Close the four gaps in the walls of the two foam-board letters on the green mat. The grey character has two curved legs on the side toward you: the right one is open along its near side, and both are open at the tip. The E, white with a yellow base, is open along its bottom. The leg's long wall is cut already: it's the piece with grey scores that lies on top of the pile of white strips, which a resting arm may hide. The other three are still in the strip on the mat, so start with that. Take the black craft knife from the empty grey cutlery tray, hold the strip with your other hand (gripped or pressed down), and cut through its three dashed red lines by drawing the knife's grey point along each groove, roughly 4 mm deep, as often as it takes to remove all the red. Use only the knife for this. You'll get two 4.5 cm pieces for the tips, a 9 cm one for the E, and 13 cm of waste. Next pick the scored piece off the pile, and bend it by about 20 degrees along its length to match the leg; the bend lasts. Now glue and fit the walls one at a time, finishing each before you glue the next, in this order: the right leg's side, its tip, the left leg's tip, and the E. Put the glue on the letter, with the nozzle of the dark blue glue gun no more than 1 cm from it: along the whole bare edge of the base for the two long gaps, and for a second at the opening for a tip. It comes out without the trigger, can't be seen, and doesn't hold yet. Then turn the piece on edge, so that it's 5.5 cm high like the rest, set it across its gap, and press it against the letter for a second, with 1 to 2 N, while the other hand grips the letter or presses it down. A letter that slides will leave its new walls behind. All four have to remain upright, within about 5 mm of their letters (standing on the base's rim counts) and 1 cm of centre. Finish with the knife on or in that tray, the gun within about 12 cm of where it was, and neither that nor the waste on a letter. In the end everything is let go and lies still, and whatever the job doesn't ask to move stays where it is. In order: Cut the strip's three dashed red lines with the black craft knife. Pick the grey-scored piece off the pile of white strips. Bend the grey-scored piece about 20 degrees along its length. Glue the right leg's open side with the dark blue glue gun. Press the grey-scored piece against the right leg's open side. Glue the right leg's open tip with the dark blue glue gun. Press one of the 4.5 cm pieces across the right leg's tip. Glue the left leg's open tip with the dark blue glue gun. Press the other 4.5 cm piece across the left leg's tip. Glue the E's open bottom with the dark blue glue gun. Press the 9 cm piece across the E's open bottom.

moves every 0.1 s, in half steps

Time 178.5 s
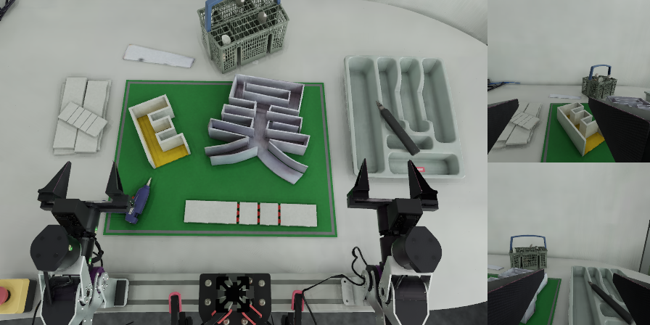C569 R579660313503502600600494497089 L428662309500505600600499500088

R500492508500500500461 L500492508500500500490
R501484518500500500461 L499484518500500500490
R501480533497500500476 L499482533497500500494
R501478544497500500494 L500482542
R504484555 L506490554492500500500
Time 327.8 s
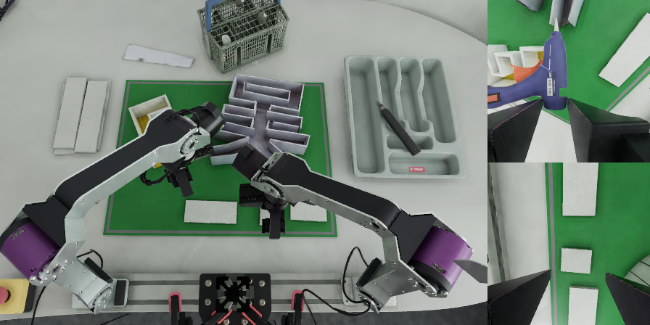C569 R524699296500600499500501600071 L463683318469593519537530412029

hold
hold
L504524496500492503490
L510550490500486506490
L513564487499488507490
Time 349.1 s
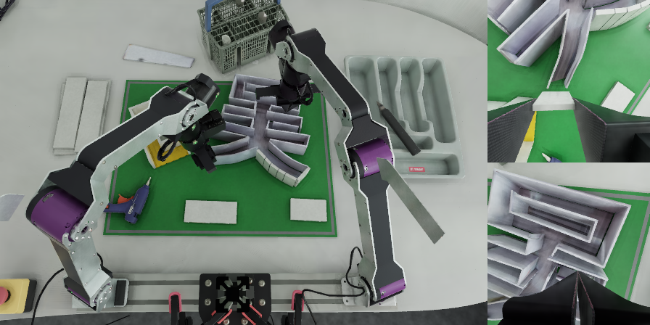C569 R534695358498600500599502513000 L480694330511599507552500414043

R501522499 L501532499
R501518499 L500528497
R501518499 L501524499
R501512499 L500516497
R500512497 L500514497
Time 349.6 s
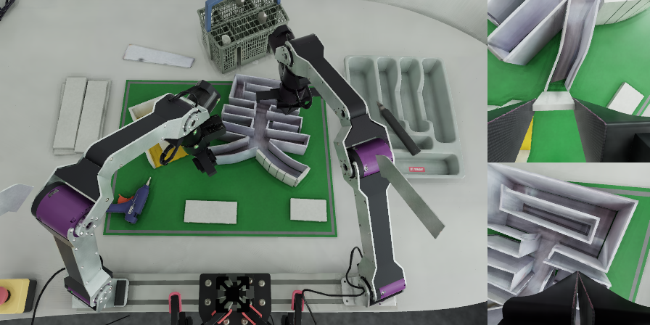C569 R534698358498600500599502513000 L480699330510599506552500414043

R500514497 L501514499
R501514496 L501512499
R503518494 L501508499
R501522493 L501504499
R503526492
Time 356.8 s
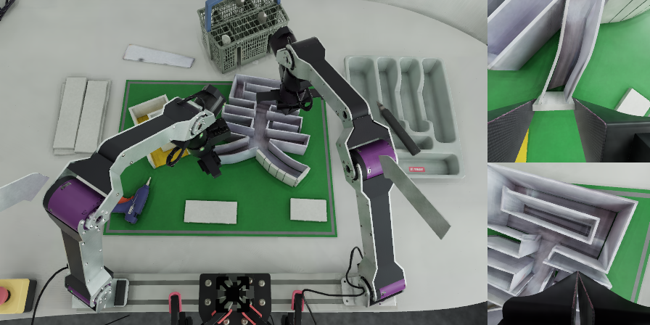C569 R534699358497600502599502513000 L483704330510599506551500414043

R503526492494500497500
R503526492494500497500
R503526492494500497500
R503526492494500497500
R503526492494500497500
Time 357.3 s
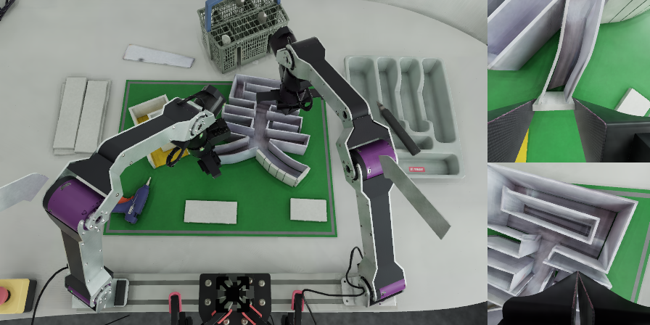C569 R534699358497600502599502513000 L483704330510599506551500414043

R503526492494500497500
R503526492494500497500
R503526492494500497500
R503526492494500497500
R503526492494500497500
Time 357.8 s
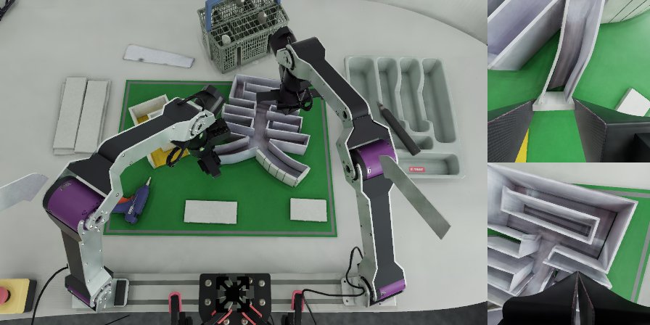C569 R534699358497600502599502513000 L483704330510599506551500414043

R503526492494500497500
R503526492494500497500
R503526492494500497500
R503526492494500497500
R503526492494500497500
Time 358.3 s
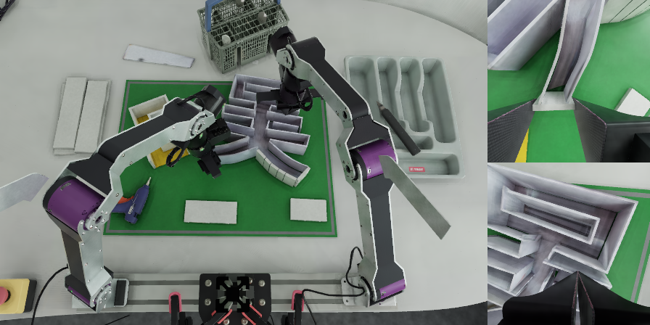C569 R534699358497600502599502513000 L483704330510599506551500414043

R503526492494500497500
R503526492494500497500
R503526492494500497500
R503526492494500497500 L501500501
R503526492
R503526492494500497500
R503526492494500497500
R503526492494500497500
R503526492494500497500
R503526492494500497500
R503526492494500497500
R503526492494500497500
R503526492494500497500
R503526492494500497500
R503526492494500497500
R503526492494500497500
R503526492494500497500
R503526492494500497500
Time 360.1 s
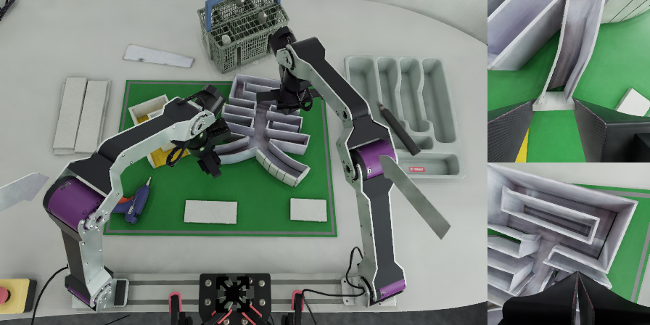C569 R534699358497600502599502513000 L483704330510599506551500414043

R503526492494500497500
R503526492494500497500
R503526492494500497500
R503526492494500497500
R503526492494500497500
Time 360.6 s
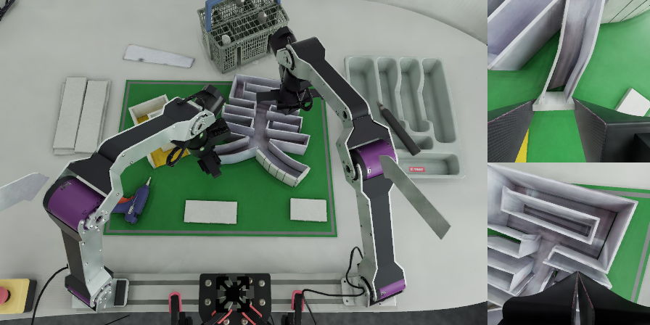C569 R534699358497600502599502513000 L483704330510599506551500414043

R503526492494500497500
R503526492494500497500
R503526492494500497500
R503526492494500497500
R503526492494500497500
R503526492494500497500
R503526492494500497500
R503526492494500497500
R503526492494500497500
R503526492494500497500
R503526492494500497500
R503526492494500497500
R503526492494500497500
R503526492494500497500
R503526492494500497500
R503526492494500497500
R503526492494500497500
R503526492494500497500
R503526492494500497500
R503526492494500497500
R503526492494500497500
R503526492494500497500
R503526492494500497500
R503526492494500497500
R503526492494500497500
R503526492494500497500
R503526492494500497500 L499500499
R503526492494500497500
R503526492494500497500
R503526492494500497500
R503526492494500497500
R503526492494500497500
R503526492494500497500
R503526492494500497500
R503526492494500497500
R503526492494500497500
R503526492494500497500
R503526492494500497500
R503526492494500497500
R503526492494500497500
R503526492494500497500
R503526492494500497500
R503526492494500497500
R503526492494500497500
R503526492494500497500
R503526492494500497500
R503526492494500497500
R503526492494500497500
R503526492494500497500 L499500499499500501516
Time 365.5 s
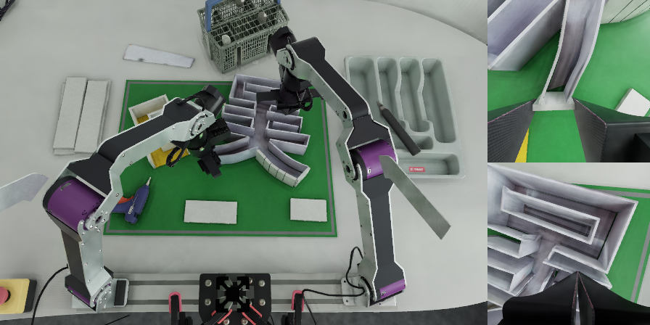C569 R534699358497600502599502513000 L483704330510599506551500414044

R503526492494500497500 L500500500499500501516
R503526492494500497500 L500500500500500500513
R503526492494500497500
R503526492494500497500 L499502496
R503526492494500497500
R503526492494500497500
R503522492494500497500 L500490500
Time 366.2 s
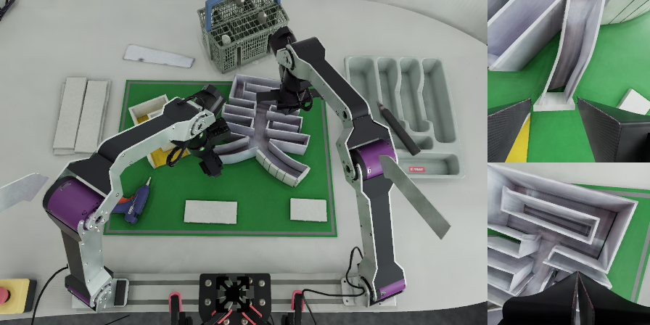C569 R534699358497600502599502513000 L483703330510599506551500414057

R501518493494500497500 L500480500
R500516492494500497500 L500468500
R499512493 L499460501
R500502494 L497454500
R500490494 L494452500
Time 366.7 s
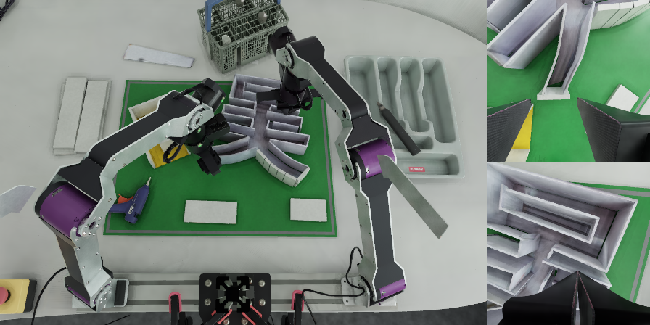C569 R535699358498600500599502513000 L482696329510599506551500414057

R517470486 L494448500
R531452483 L494446500
R548444477503500503536 L497464503
R557448475506500506536 L499484504
R548462475506500506525 L497498503
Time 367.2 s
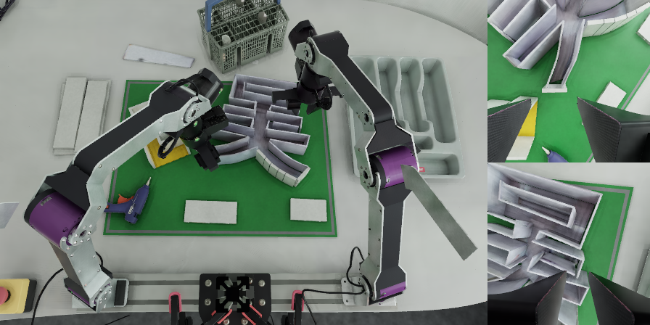C569 R544689353498600501599502514032 L482688329511599507551501414057

R548470472510496513506 L496500501
R554476466516492521500
R552480467514496517500
R554480466514496517500
R552480465517490523500
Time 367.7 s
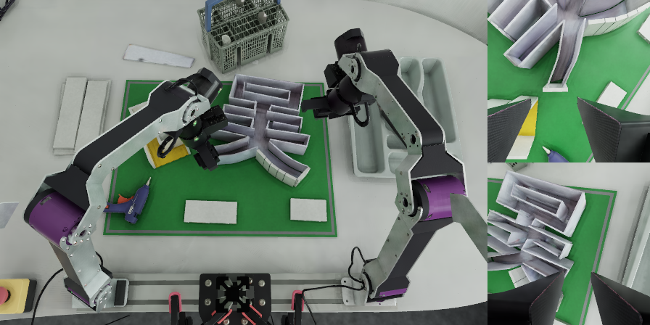C569 R556685347482598512596515523035 L482688329510599507551501414057

R555484467513496518500
R558482467514498517500
R555482467518492521500
R554484469514496517500
R554484469514496517500
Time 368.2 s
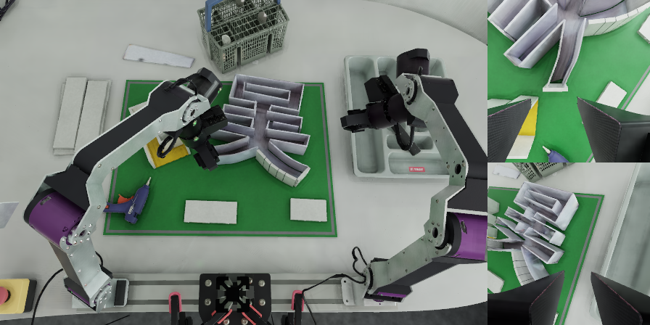C569 R570681340465591523591526533035 L481688329510599507551501414057

R554482469517492523500
R554486472513498518500
R555486470513498518500
R549484470514494520500
R552486470511498517500
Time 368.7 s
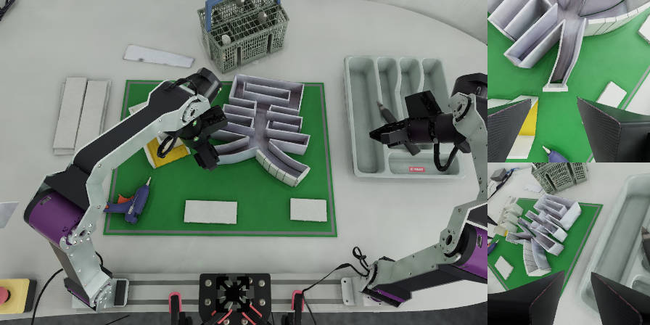C569 R583677334449580532583535544035 L481688329510599507551501414057

R528494483506500511500
R523496486504500510500
R520494486507496510500
R525494486504498510500
R520494492503498508500
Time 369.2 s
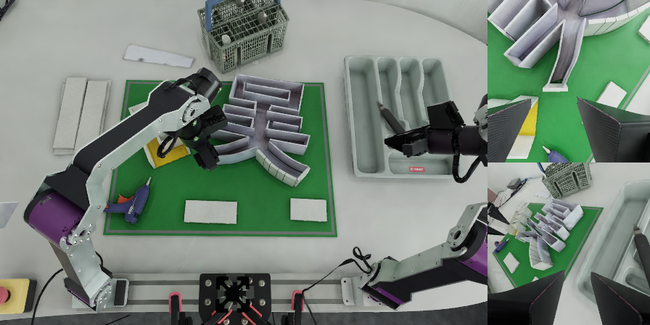C569 R589675330442574534579539548035 L481688329510599507551501414057

R516494496504500507500
R513496496504500507500
R511496494503498506500
R513496496503498506500
R513494496503500506500
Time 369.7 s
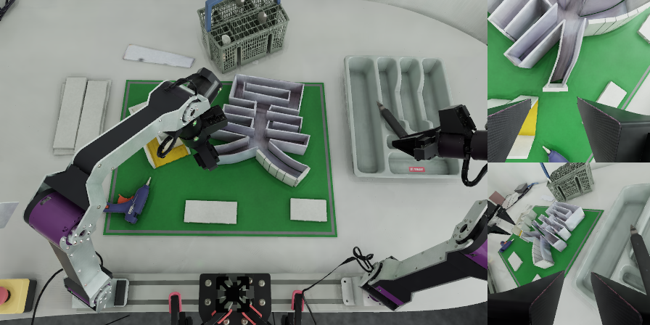C569 R592674328439571535576541550035 L481688329510599507551501414057

R510496499
R503498500
hold
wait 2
L482500484501486499493
L463498466504472496493
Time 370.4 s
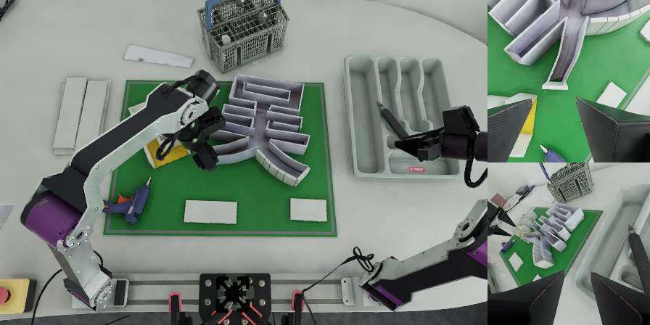C569 R593674328438570536576542550035 L479688327511599507557500418053

L453494456508466494495
L450492456511466494500
L450492456511468494500
L450492456510468493500
L452492458510466493500
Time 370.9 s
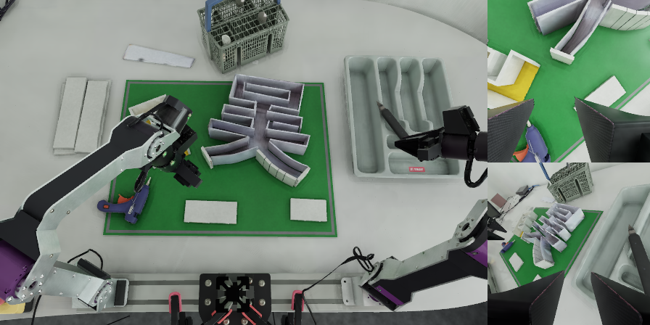C569 R593674328438570536576542550035 L468688317511598517579501439051

L450494459511466494500
L455496460511466494500
L455498460511466494500
L452502458511472494500
L448504453508476494500
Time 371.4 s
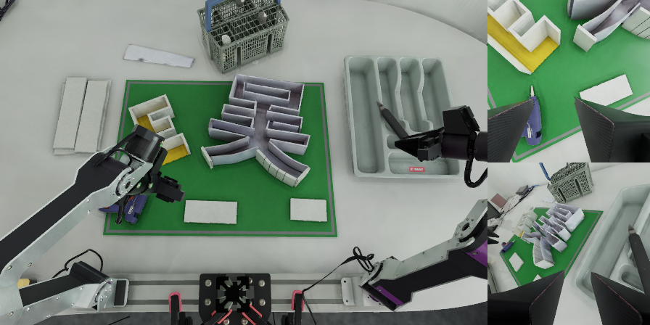C569 R593674328438570536576542550035 L457688308509596526592501461051

L445510451506484497500
L445514453504494499500
L450516456
L466512469
L475512475
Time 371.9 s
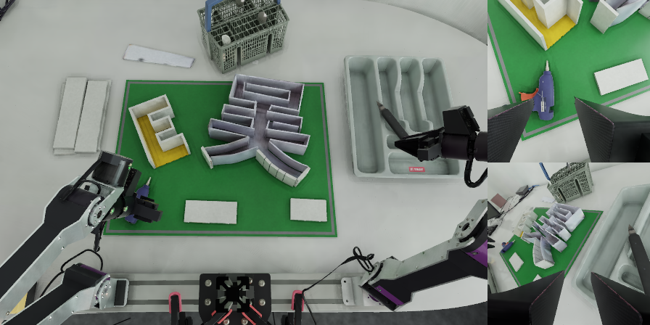C569 R593674328438570536576542550035 L445691297508595529595502467051

L476512476
L477512477
L483508483
L486508486
L489506489
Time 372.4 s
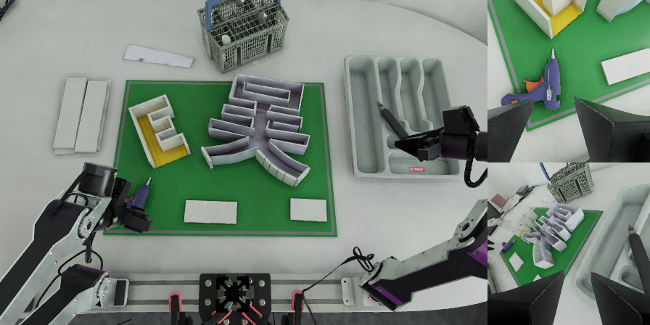C569 R593674328438570536576542550035 L440694293508595529595502468051

L490506490
L490506490
L489506489
L492504492
L497502494
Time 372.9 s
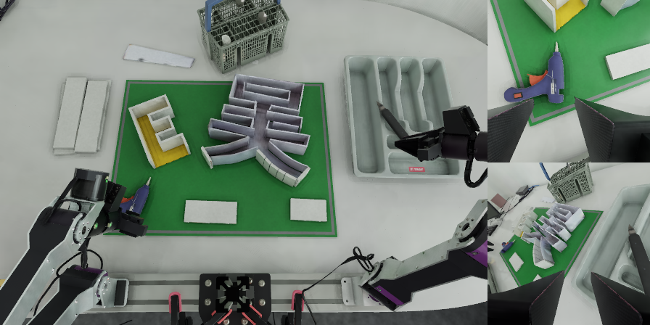C569 R593674328438570536576542550035 L438695291508595529595502468051

hold
hold
hold
hold
L499528496500500500494
L494556492500502500494
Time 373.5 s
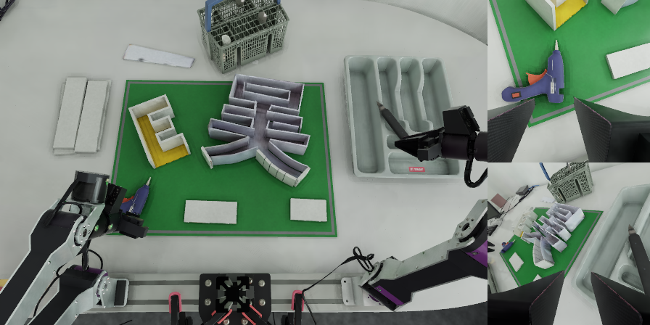C569 R593674328438570536576542550035 L437698291509595530595502467047

L494560489
L496550490
L499540496
L499538496
L500530500
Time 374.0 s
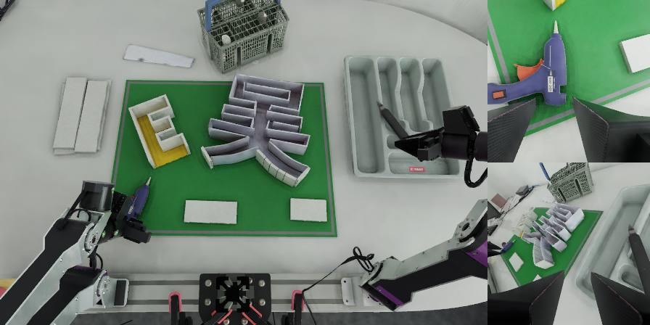C569 R593674328438570536576542550035 L437708290509595530594502467045

L501520504
L501510504497500500460
L500506500499500499460
L500502500500500500471
L501502501500500500472
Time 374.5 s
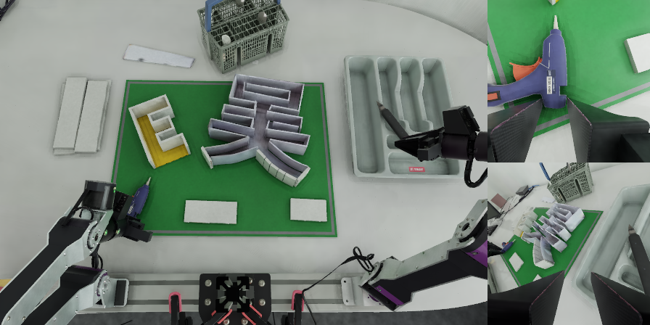C569 R593674328438570536576542550035 L437710290509595529594501467029

L500502500500500500472
L500502500500500500472
L500482500
L500464500
L501444504
L503430514507500499490
L503422514507500499490
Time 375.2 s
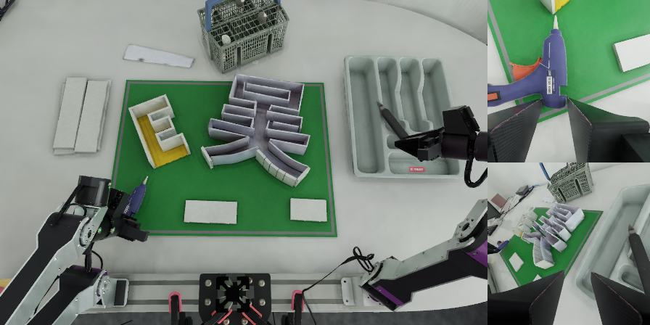C569 R593674328438570536576542550035 L437701289509596526594501467029

L503418511506500500490
L503444511506500500490
L501472510507500499490
L501490504
L499496501
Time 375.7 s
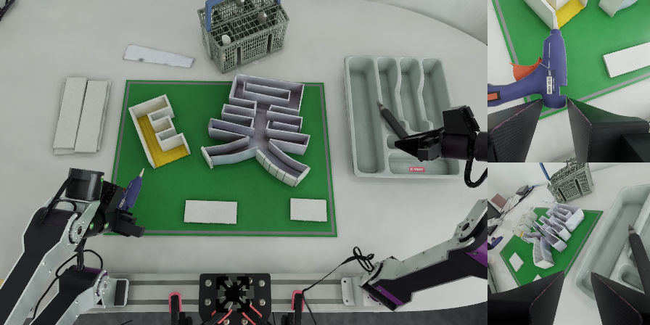C569 R593674328438570536576542550035 L437693290509595528595501467029

hold
L501496501
hold
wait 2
L517498506494486500490
L535498510487470501490
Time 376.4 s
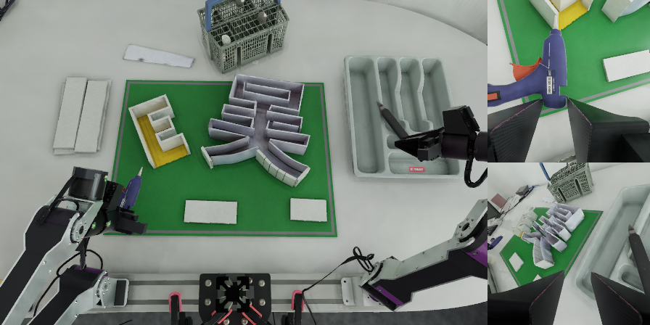C569 R593674328438570536576542550035 L439692290508596527597499477029

L545500511484472504490
L547502513483474503490
L547502513483472503490
L544502513483470503490
L545502511483470503490
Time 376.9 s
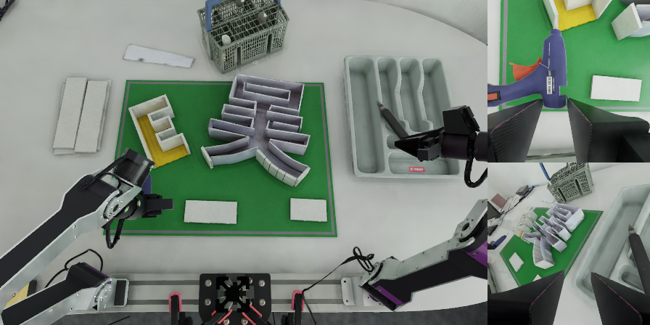C569 R593674328438570536576542550035 L450692294502599516600497508029

L544502513484470504490
L544502513483470506490
L542504511482468504490
L538512513483472503490
L531518514486476503490
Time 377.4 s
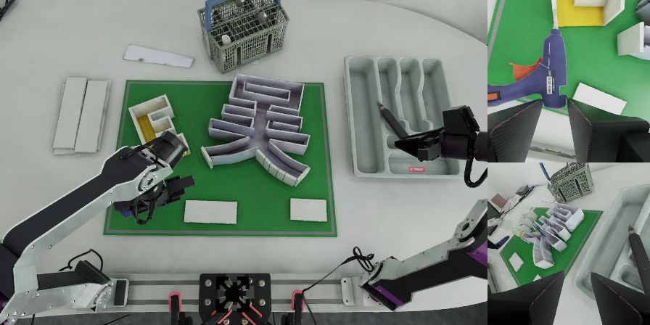C569 R593674328438570536576542550035 L459692297497600503593501537029

L516538516492488503490
L503556517
L497548508
L493534499
L496524499
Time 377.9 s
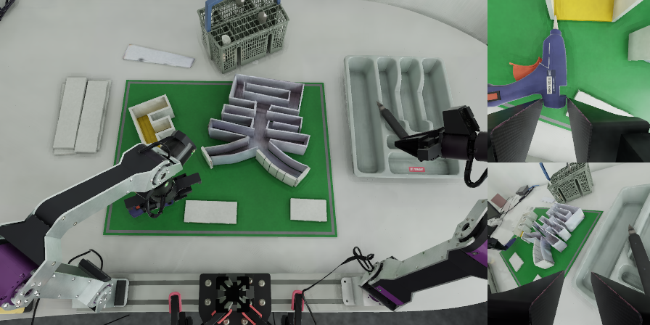C569 R593674328438570536576542550035 L460701300496600501592503539029

L499522499
L497514497
L496508496
L506504503
L514504506
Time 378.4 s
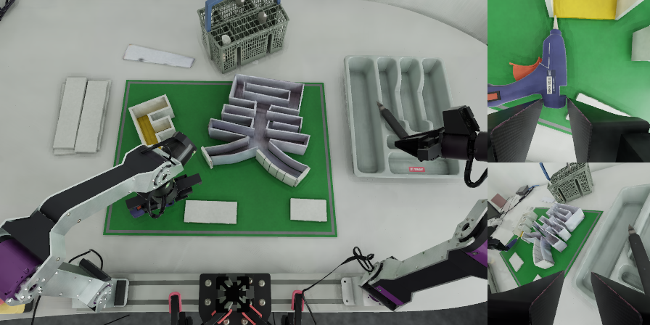C569 R593674328438570536576542550035 L461703300496600500592503539029

L518504507
L520502508
L520502508
L520502508
L520504506
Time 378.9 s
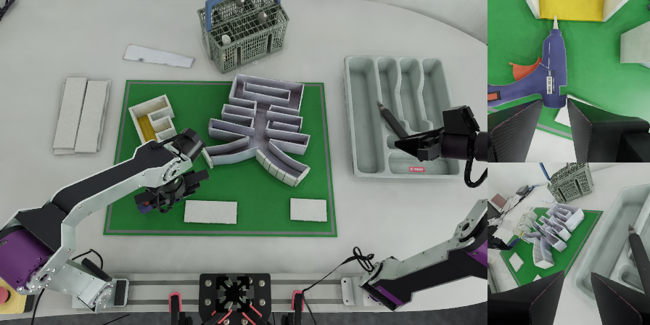C569 R593674328438570536576542550035 L465703302497600501592503540029

L520504506
L520504506
L518502507
L520502506
L520502506
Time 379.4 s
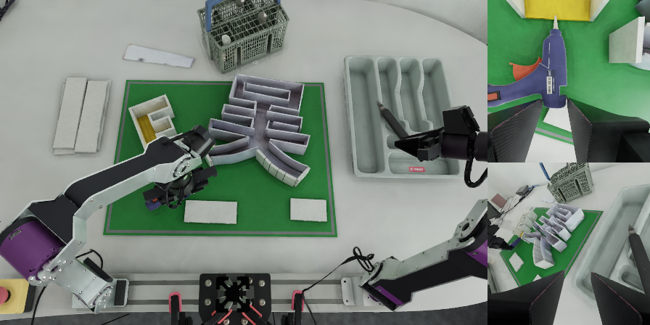C569 R593674328438570536576542550035 L470703305497600501592503540029

L520502506
L518504507
L518504507
L518504504
L520502506
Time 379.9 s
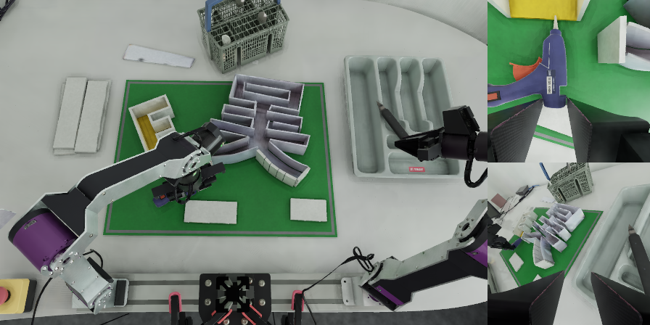C569 R593674328438570536576542550035 L474703307497600501592503540029

L520502506
L520502506
L518504504
L520504506
L520504506
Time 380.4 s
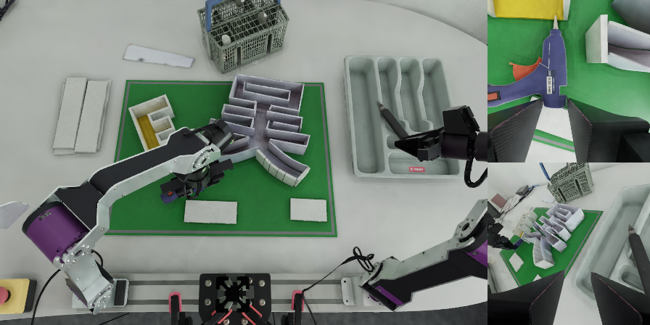C569 R593674328438570536576542550035 L478703309497600501592503540029

L513502501
L504502499
L500472497
L500440497
L506420503
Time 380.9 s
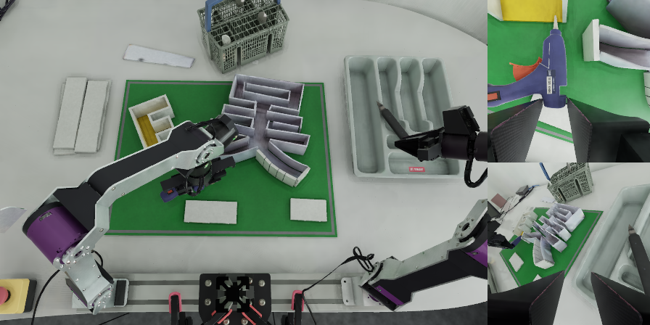C569 R593674328438570536576542550035 L479696308495600499592505539029

L507416504
L506448503
L506478503
hold
hold
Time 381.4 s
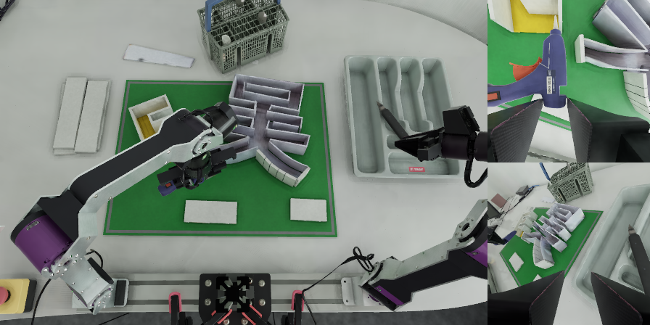C569 R593674328438570536576542550035 L480687309496600501592503539029

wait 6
L472504489506512500490
L445508476510526499490
L452504477508518500490
L448500482511516500490
L439504482516526499490
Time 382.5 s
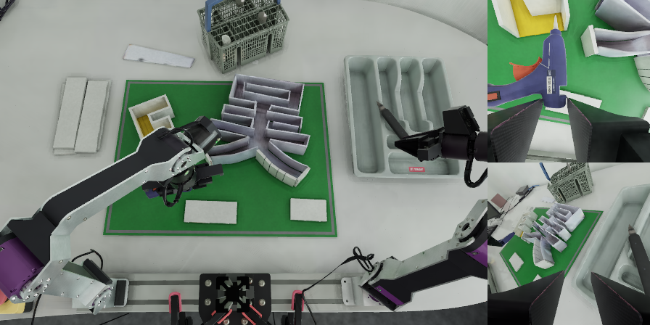C569 R593674328438570536576542550035 L471689304498600507598501521029

L448502482510516499490
L449502480510516499490
L441504480516526499490
L451502482511516500490
L449502480511516500490
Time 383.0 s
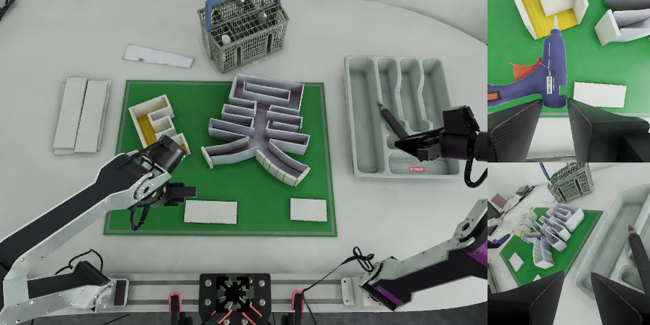C569 R593674328438570536576542550035 L459690299500599515600499501029

L441504480514526500490
L452504483510514499490
L451504482511514497490
L441506480516526499490
L453504482511514497490
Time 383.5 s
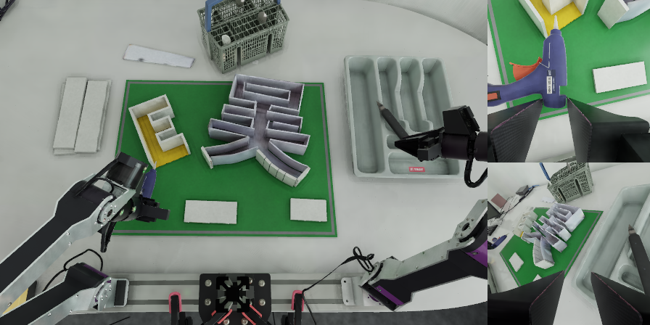C569 R593674328438570536576542550035 L447692294504598522598501480029

L459508484513514496490
L455514483516526499490
L453534482511512500490
L463546489507500499490
L479562493
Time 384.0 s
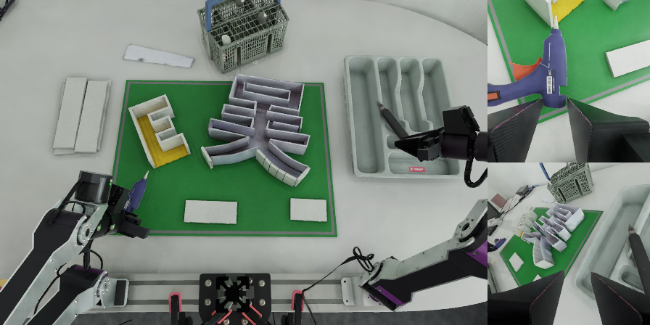C569 R593674328438570536576542550035 L438699290508595529594502467029

L490572496
L497558494
L499540490
L499524496
L500520500
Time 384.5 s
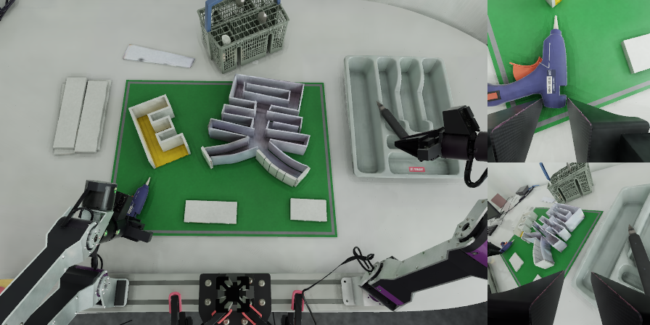C569 R593674328438570536576542550035 L437709290508595529595502468029

L500514500500500500516
L499508499500500500516
L497502500500500500513
hold
hold
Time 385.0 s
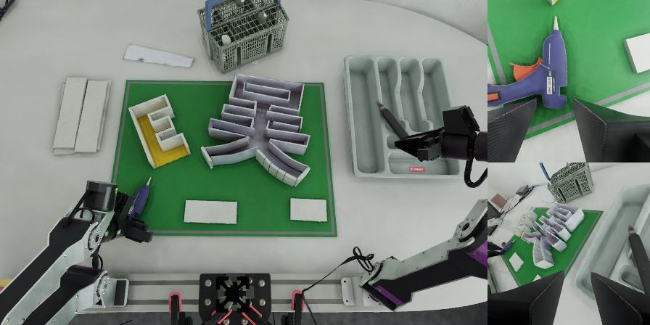C569 R593674328438570536576542550035 L437710290508595529595502468043

hold
hold
L499494496
L497484492
L497460494
L500438503
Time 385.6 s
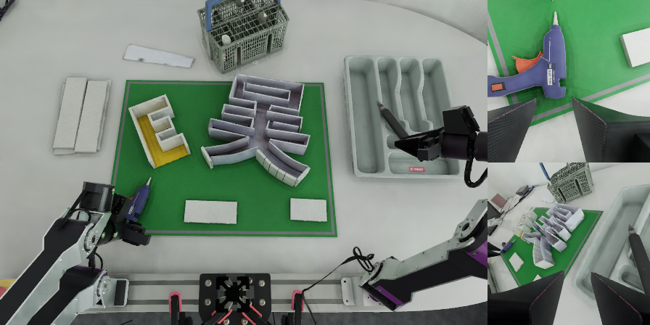C569 R593674328438570536576542550035 L436706287508596526595501468043

L501424510507500499500
L501420510507500499500
L501448510
L501478510
L500496500
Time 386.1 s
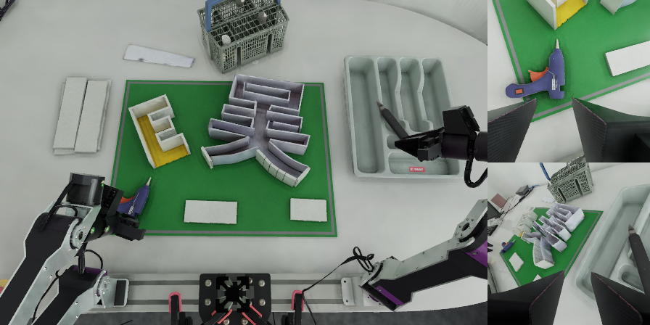C569 R593674328438570536576542550035 L437695289509595530595502468043

hold
hold
hold
hold
L531498503500510500529
